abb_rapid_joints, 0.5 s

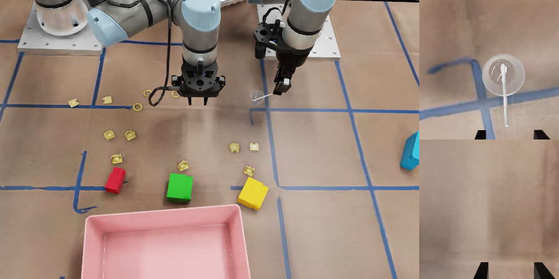R joints 128 -72 118 -136 -91 38, 316 41 45, 0 0 -100, 1 -100 0, 35. L joints -86 -74 -145 -52 89 105, 294 256 84, 0 -3 -100, -98 18 0, 36. Camera 866 16 804, -49 6 -87, 2 100 6
T_ROB_R: MoveAbsJ [128.1,-72.2,118.0,-136.3,-90.7,37.8], vmax, fine, tool0;
T_ROB_R: g_MoveTo 35.5;
T_ROB_L: MoveAbsJ [-86.0,-73.5,-144.9,-51.8,88.9,104.7], vmax, fine, tool0;
T_ROB_L: g_MoveTo 36.2;

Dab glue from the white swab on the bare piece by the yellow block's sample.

T_ROB_R: MoveAbsJ [126.6,-81.0,132.3,-141.8,-90.7,36.2], vmax, fine, tool0;
T_ROB_R: g_MoveTo 35.8;
T_ROB_L: g_MoveTo 36.5;
